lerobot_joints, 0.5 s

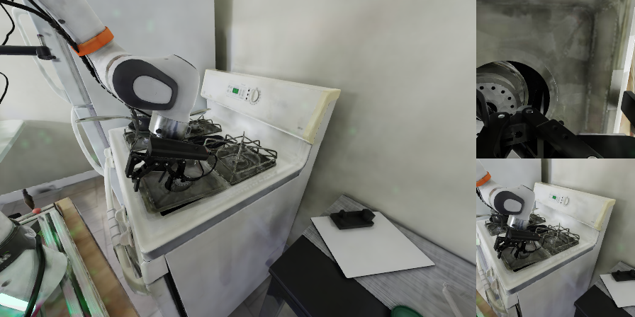R joints 21 -6 -26 -157 2 129 -82, 284 -10 17, -39 9 -92, -89 23 40, 82. Camera 151 -411 353, 68 51 -53, 62 -78 5
{"j1.pos": 20.8, "j2.pos": -5.6, "j3.pos": -26.0, "j4.pos": -156.8, "j5.pos": 2.2, "j6.pos": 129.1, "j7.pos": -82.2, "grip.pos": 92}

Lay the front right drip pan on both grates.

{"j1.pos": 20.8, "j2.pos": -5.6, "j3.pos": -26.0, "j4.pos": -157.0, "j5.pos": 2.2, "j6.pos": 129.4, "j7.pos": -82.8, "grip.pos": 46}
